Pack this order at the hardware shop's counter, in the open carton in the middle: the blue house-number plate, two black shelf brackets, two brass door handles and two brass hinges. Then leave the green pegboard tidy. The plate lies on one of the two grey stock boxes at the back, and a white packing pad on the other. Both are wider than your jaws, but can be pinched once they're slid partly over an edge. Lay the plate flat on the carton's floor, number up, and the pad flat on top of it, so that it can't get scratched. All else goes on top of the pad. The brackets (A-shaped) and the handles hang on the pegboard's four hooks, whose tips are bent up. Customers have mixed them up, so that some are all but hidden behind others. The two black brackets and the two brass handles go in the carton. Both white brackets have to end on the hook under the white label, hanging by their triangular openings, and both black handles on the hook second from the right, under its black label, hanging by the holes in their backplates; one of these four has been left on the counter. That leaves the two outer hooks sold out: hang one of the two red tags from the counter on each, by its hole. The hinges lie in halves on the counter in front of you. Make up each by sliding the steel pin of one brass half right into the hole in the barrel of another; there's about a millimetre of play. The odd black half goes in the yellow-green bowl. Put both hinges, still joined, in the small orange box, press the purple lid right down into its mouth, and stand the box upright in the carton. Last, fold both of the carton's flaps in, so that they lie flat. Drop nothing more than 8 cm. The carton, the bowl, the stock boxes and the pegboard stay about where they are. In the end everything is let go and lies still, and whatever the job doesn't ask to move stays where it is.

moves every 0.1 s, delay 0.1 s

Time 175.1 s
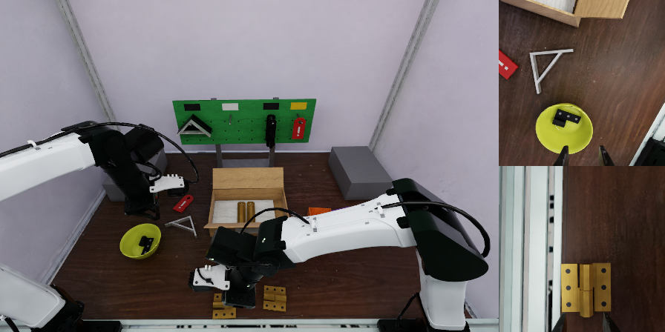C539 R486655309461592501498498600029 L439619348519598507532501405024

R493506502
R494504502
R494502502
R494500502
R494499502
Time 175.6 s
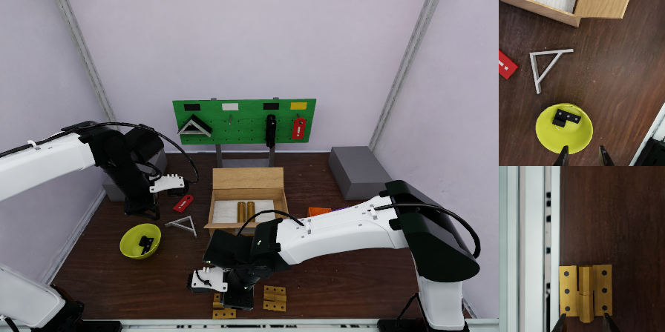C539 R486656309463593502498497600029 L439619348519598507532501405024

R495500501
R497500501
hold
hold
hold
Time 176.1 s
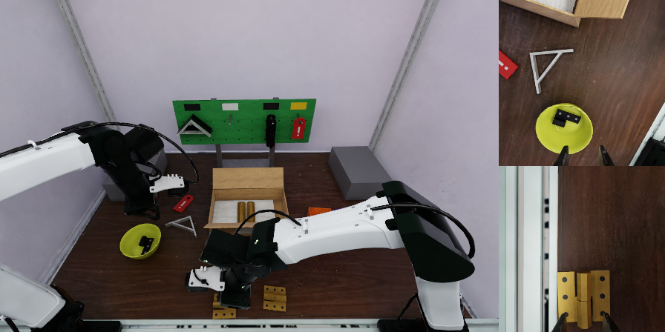C539 R484656309462593502498497600029 L439619348519598507532501405024

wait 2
R501507499
R501514499
R501518499
R502519499
R504520499
R503518499
R503517499
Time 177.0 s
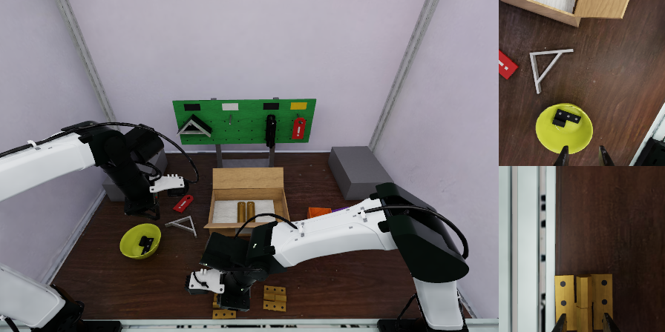C539 R484660309462593502498497600029 L439619348519598507532501405024

R503518499
R504518499
R504517499
R504514499
R504511499
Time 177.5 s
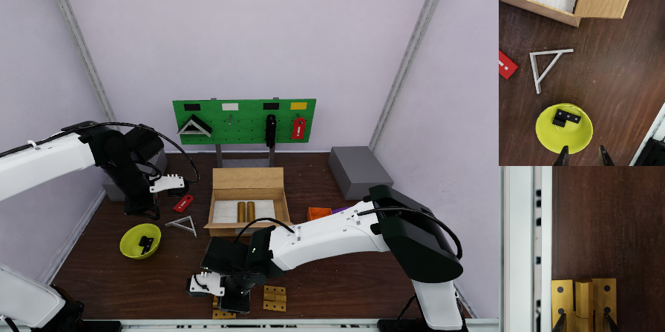C539 R484663310462593502498497600029 L439619348519598507532501405024

R504509499
R504509499
R504508499
R502504500
hold
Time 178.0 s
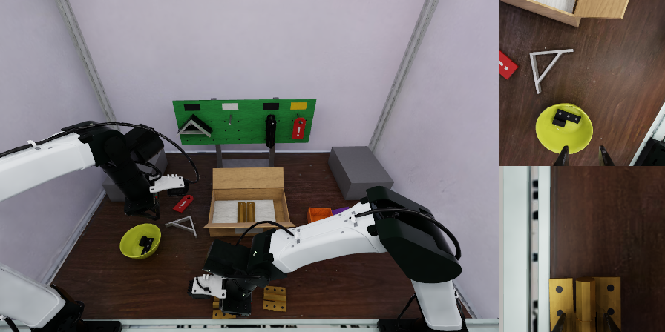C539 R485665309462593502498497600029 L439619348519598507532501405024

hold
hold
hold
hold
R501500500500499499471
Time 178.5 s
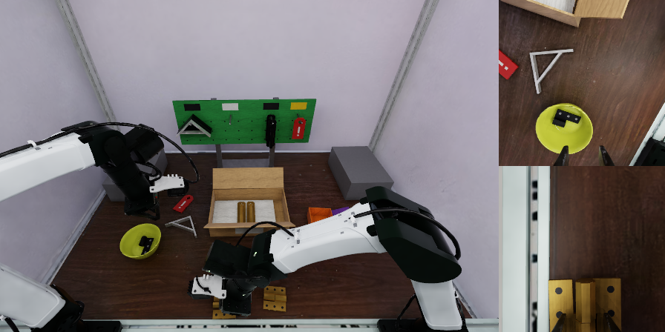C539 R485665309462592502498497600029 L439619348519598507532501405024

R501500500500499499471
R501500500500499499485
R501500499500499499486
R501500499500499499486
R501500500500499499486
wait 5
R499476500
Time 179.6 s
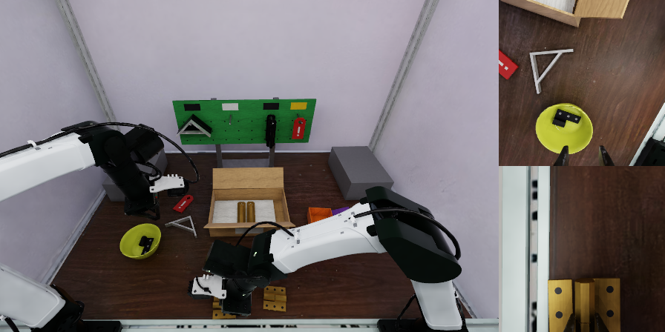C539 R485665309462592502498497600015 L439619348519598507532501405024

R499452500
R513452504
R523456509500501504490
R536465512500502505490
R529472512501502505490
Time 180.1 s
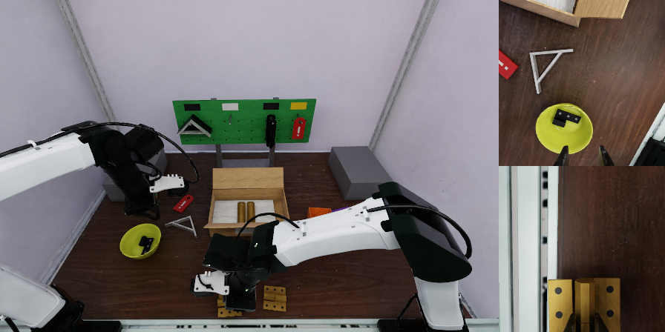C539 R488660309468595501496497600015 L439619348519598507532501405024

R528477514501502505490
R528480514501501506490
R537482514500501506490
R525479513500501507490
R521476515501501509490
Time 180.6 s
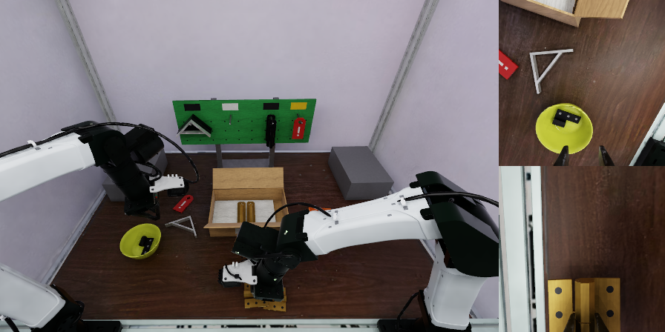C539 R505657313472596502498497600015 L439619348519598507532501405024

R522478515501501508490
R534483516500501506490
R524483514501501506490
R524483515501500506490
R525484516501500506490
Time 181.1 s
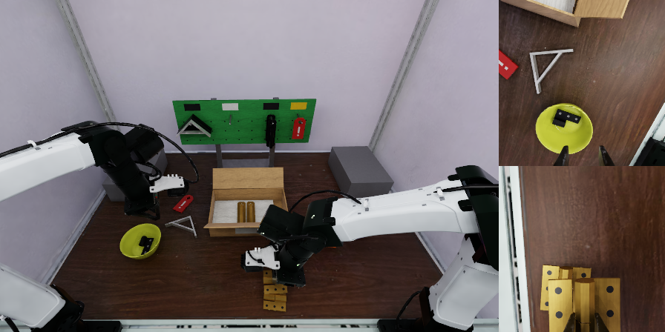C539 R518653320471596503501497600015 L439619348519598507532501405024

R535486519500500505490
R527487517500501505490
R525486517500500505490
R525487516500498505490
R533488519500499504490
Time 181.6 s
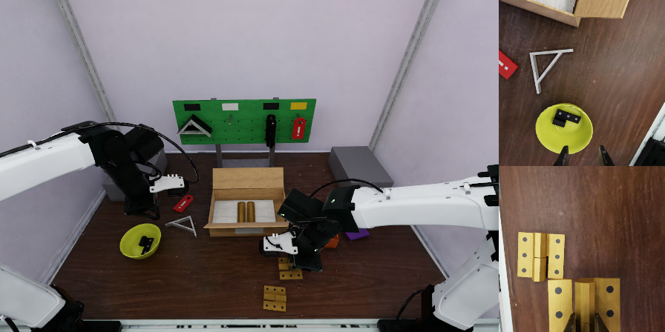C539 R529651327471596504503497600015 L439619348519598507532501405024

R526489516500499504490
R525488517501499504490
R524489517500498504490
R529489523500498504490
R522488519501499504490
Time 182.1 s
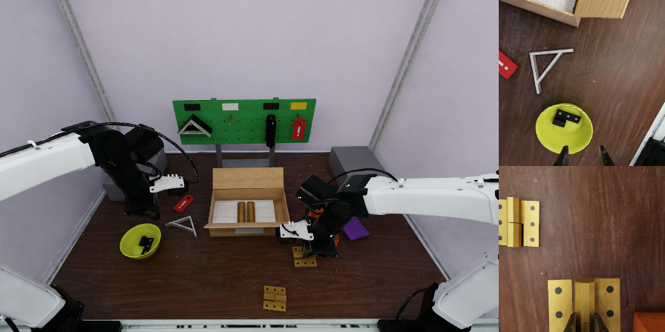C539 R540650336472596503504498600015 L439619348519598507532501405024

R519486520502498504490
R516484523502497505490
R519482532502498505490
R513483530503500505490
R510487530502499504490
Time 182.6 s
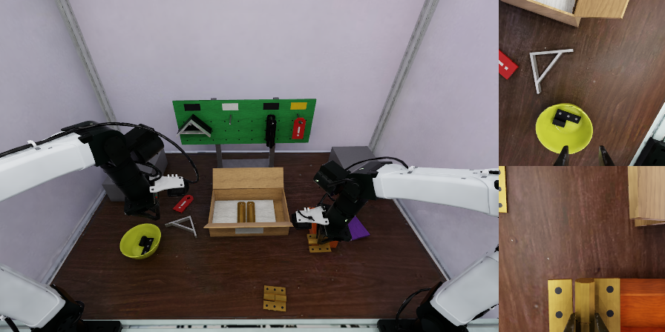C539 R552648346473596504506498600015 L439619348519598507532501405024

R509490529501498503490
R512488537500499503490
R510489532502500504490
R508490531502499504490
R506492526501498503490
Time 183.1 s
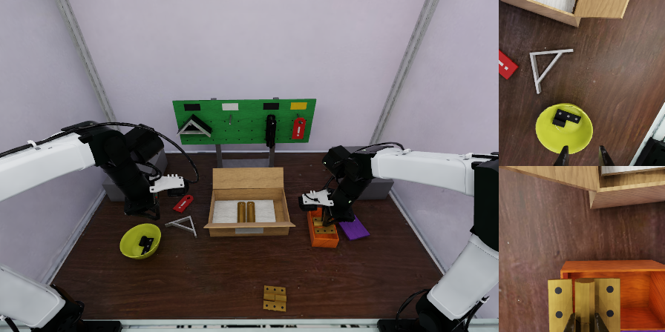C539 R558646359474597504507497600015 L439619348519598507532501405024

R506491530501499503490
R507492531502500503490
R504492519501500504490
R500497510501500504490
R498502505501500504490
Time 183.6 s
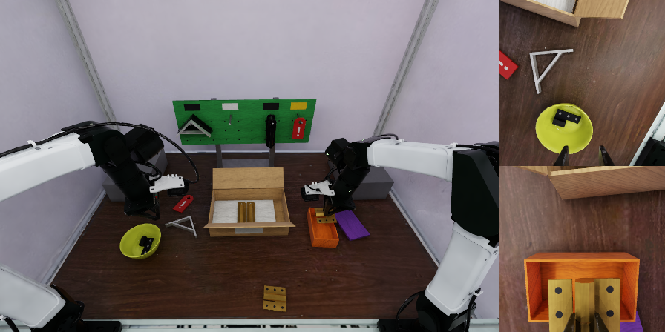C539 R561647368475597504506498600015 L439619348519598507532501405024

R497504504501500504490
R497506504501501504490
R497507504502501504490
R498508504502501504490
R498510503501502504490
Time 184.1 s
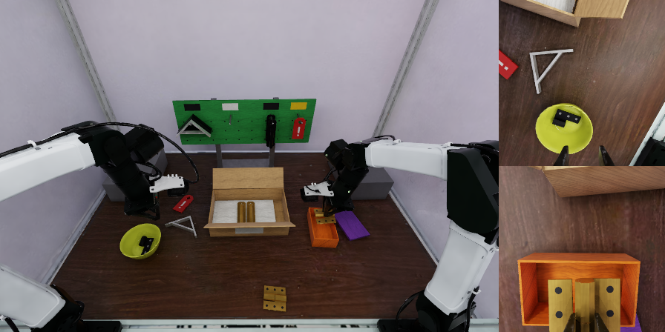C539 R561649369475597503505498600015 L439619348519598507532501405024

R498509504501502504490
R498507504501502504490
R499503503501502504490
R499501502502502504490
R498500501501501504490
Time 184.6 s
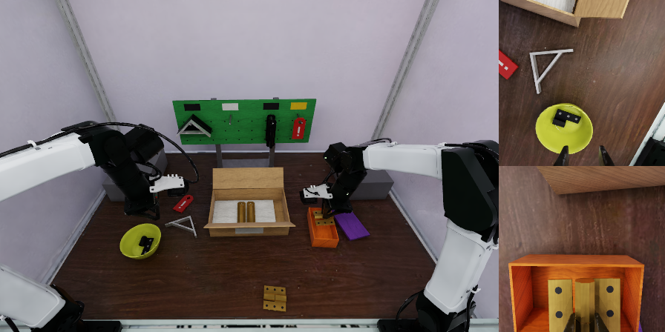C539 R561651369475597503505498600015 L439619348519598507532501405024

R498500501501501504490
R498499501501501504490
R498499501501501504490
R499498501501501503490
R498496501
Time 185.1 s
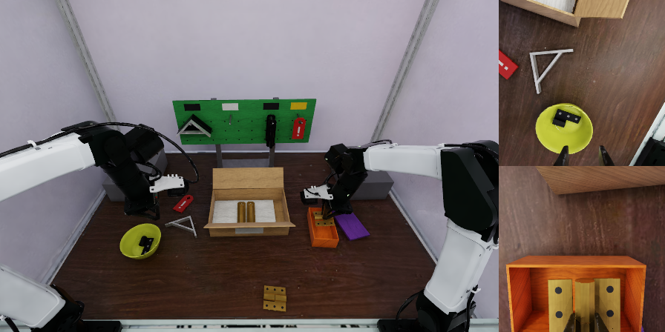C539 R561652369474596503506498600015 L439619348519598507532501405024

R498496501
R499496501
R500496500
R500496500
R500496500
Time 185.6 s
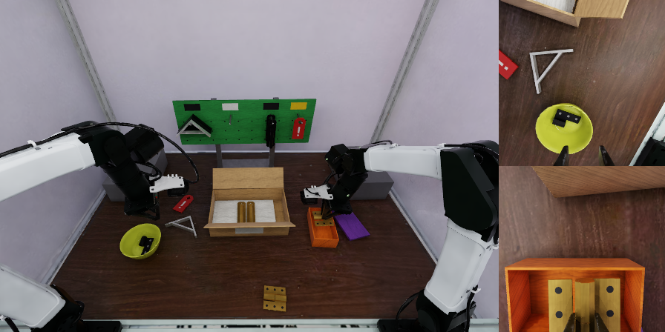C539 R560652369472596504506498600015 L439619348519598507532501405024

R500497500
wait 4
R501501499
R502502498500501499490
R502502499
R502501499
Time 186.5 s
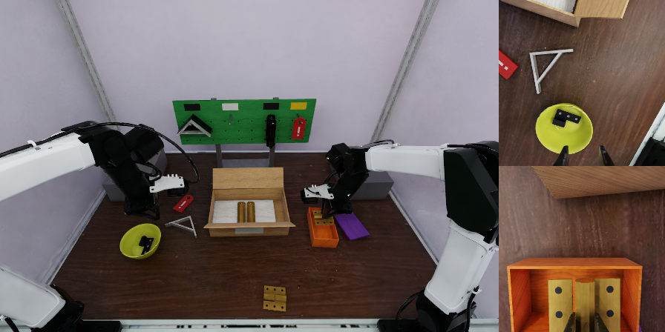C539 R561652369472596504506497600015 L439619348519598507532501405024

R501506502
R501512502
R501516507
R501517512
R501514513
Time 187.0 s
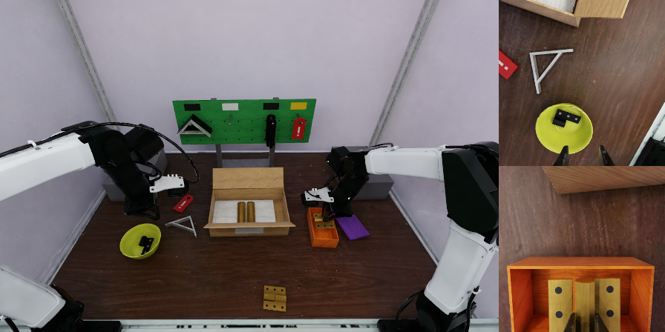C539 R561654368472596504506497600015 L439619348519598507532501405024

R502518514
R502519513
R501518513
R501514512
R500513510
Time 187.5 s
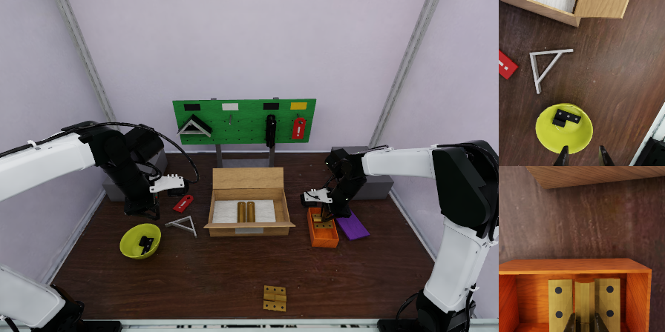C539 R561658371472596504507498600015 L439619348519598507532501405024

R500513509
R500515508
R501517507
R501517505
R502516503
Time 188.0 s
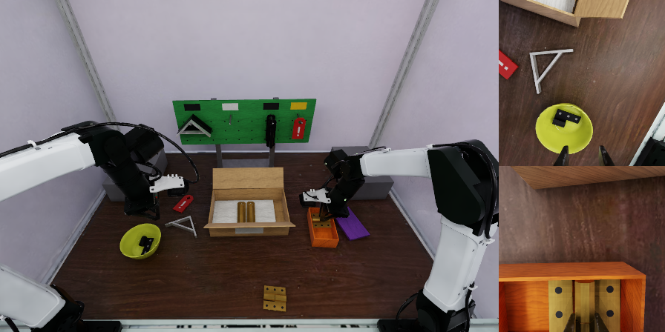C539 R561659373471596506507496600015 L439619348519598507532501405024

R502515501
R503513500
R503513500
R503513500
R503513500
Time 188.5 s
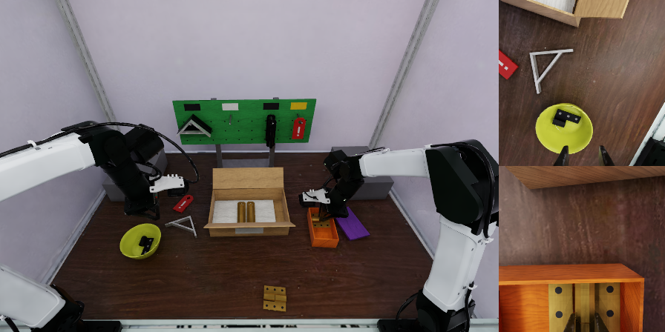C539 R561660373471596507507495600015 L439619348519598507532501405024

R503511500
R502507500
R501502501
hold
hold
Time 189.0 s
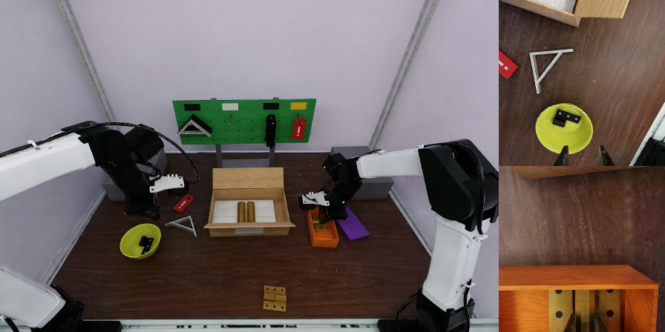C539 R561663373472596505507497600015 L439619348519598507532501405024

hold
R501500500501500499514
R501500500501500499511
R500500500500500499510
hold
hold
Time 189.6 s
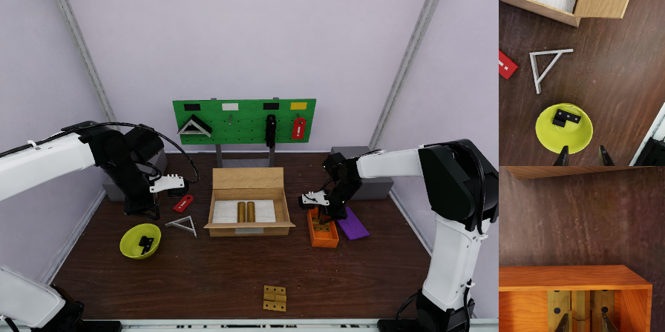C539 R561663374472596506507496600026 L439619348519598507532501405024

hold
R500493498
R500486498
R499464493
R498442491
R488438484502500502500
R480444475503501503500
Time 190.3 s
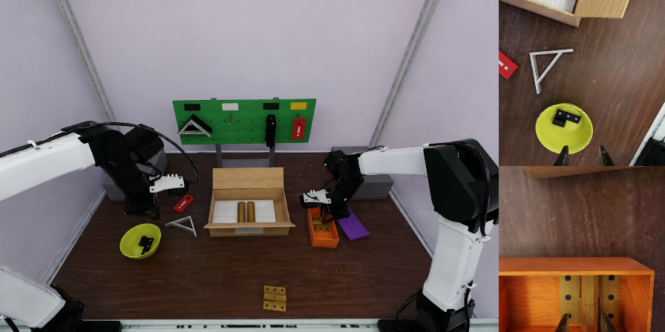C539 R562657372474596504507498600026 L439619348519598507532501405024

R479464470
R476483464498502502500
R478497461497504501500
R476502457497505501500
R480498473500505502500
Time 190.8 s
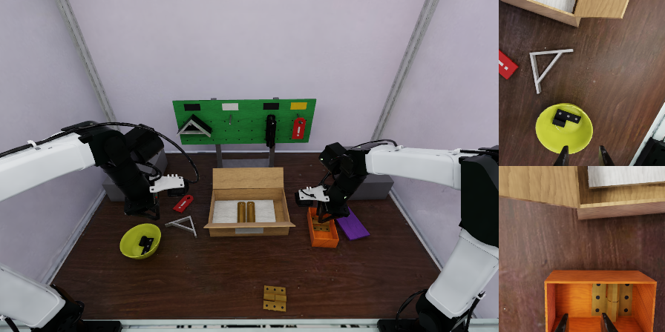C539 R554647360472596504505497600026 L439619348519598507532501405024

R477494479502506504500
R475495480503506504500
R472498471503506504500
R476497477503504504500
R476496479503505505500
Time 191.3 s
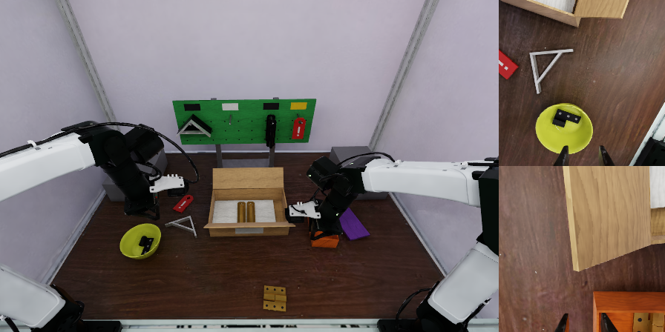C539 R545649347472596503505499600026 L439619348519598507532501405024

R475496481503507505500
R470498473503506505500
R475496478502505505500
R475495480502506505500
R475495481503507505500
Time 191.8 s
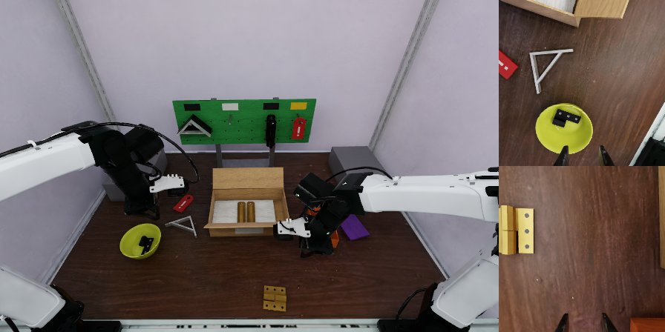C539 R536650336470595503506499600026 L439619348519598507532501405024

R470497473503506505500
R475497477502505505500
R475496479502506506500
R475496481502508506500
R473496478503507506500
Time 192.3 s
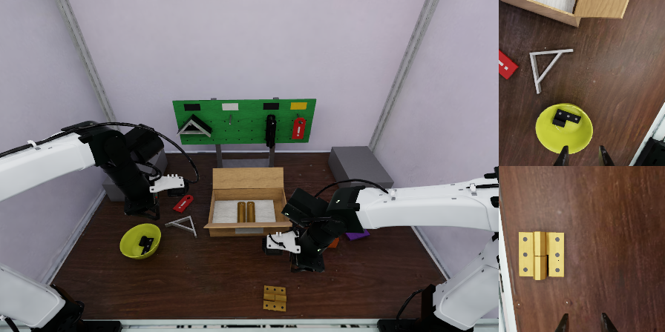C539 R529651326469595504509498600026 L439619348519598507532501405024

R474496478502505506500
R479501486502506505500
R484505492501506504500
R486508494501505504500
R488510493501504503500
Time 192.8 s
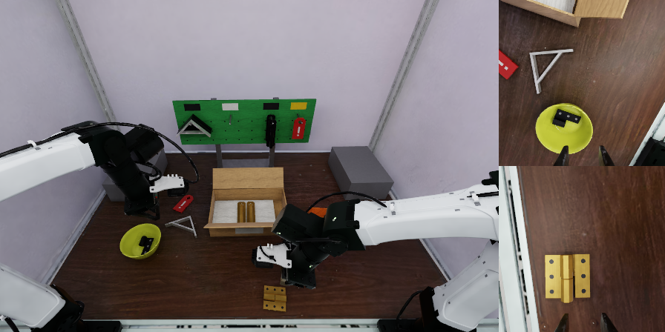C539 R522651318466594506511497599026 L439619348519598507532501405024

R489510494501503503500
R489508495501503503500
R489507496501503503500
R489506496501503502500
R489507496501503502500
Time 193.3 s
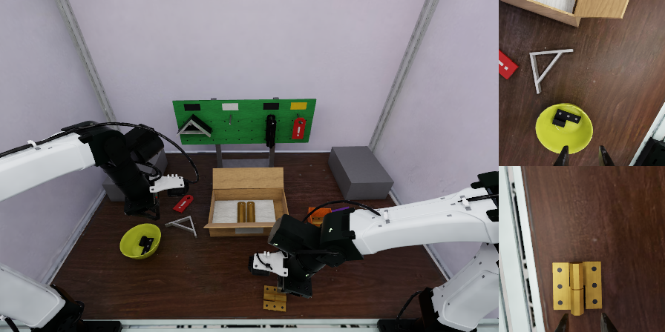C539 R519654315465593507512498599026 L439619348519598507532501405024

R491505498501503502500
R492503499501502502500
R494501501501502502500
R495501501501502502500
R495501501
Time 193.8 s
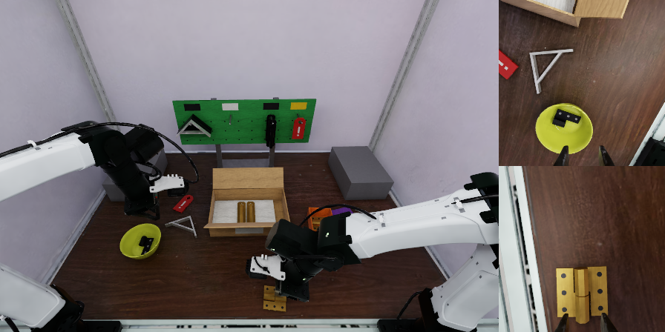C539 R518656314465593507513498599026 L439619348519598507532501405024

R495501501
R496502500
R498502500
hold
hold
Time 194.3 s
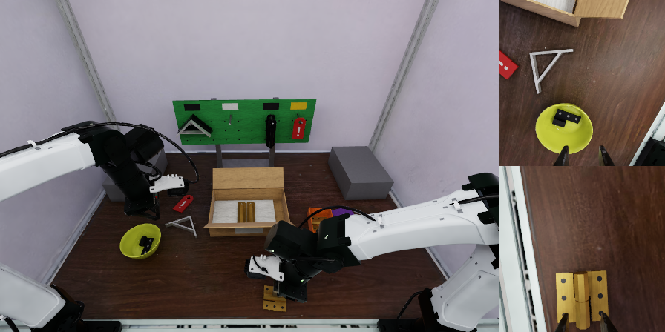C539 R517656314464593508515497599026 L439619348519598507532501405024

hold
hold
hold
R501508499500498500500
R502514498500497500500
R502518497500496500500
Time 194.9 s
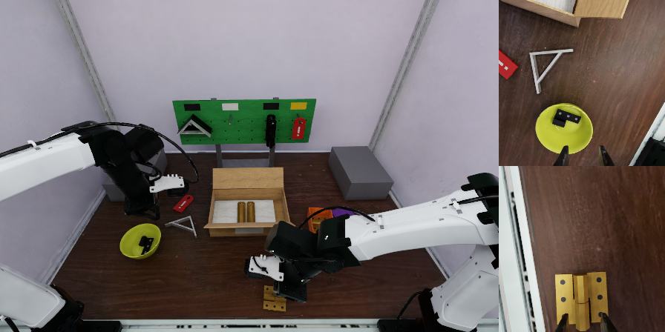C539 R517657314463593508515497599026 L439619348519598507532501405024

R501514498500496500500
R497509499501496502500
R495506499501497502500
R496507499500497502500
R497508499500497501500
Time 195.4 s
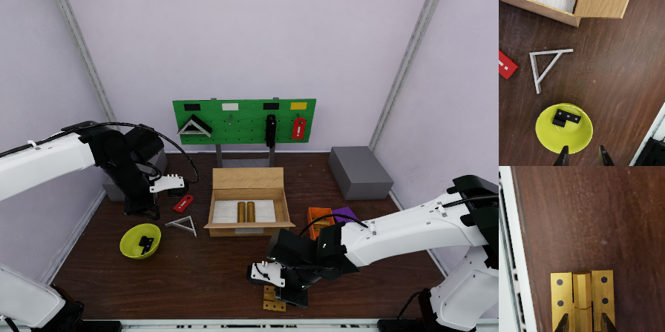C539 R518662314464593508514497599026 L439619348519598507532501405024

R498509499500497501500
R498508499500497501500
R497505499500497501500
R497502499500497501500
R497500499
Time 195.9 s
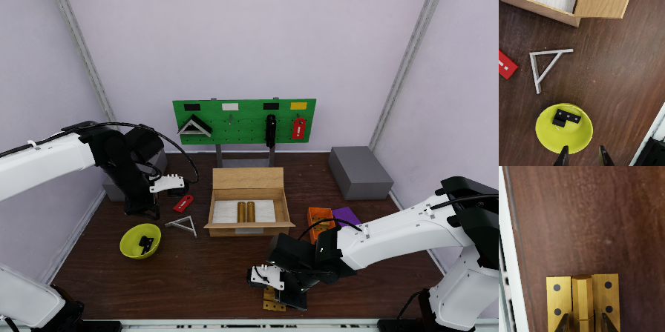C539 R518666314465593508514497599026 L439619348519598507532501405024

R498499499
R498499499
R499499499
R499499499
hold
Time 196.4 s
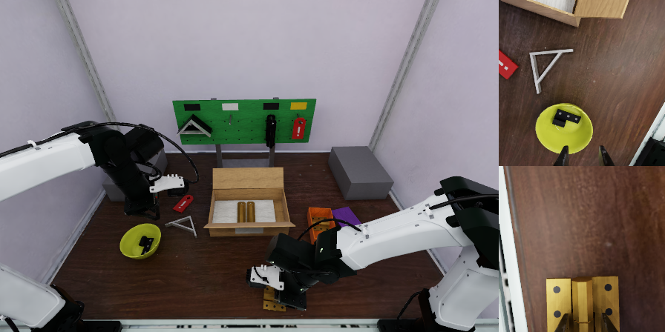C539 R518666314464593508512496599026 L439619348519598507532501405024

hold
hold
R499499499499500501475
R499499499500500501475
R499500499500501501487
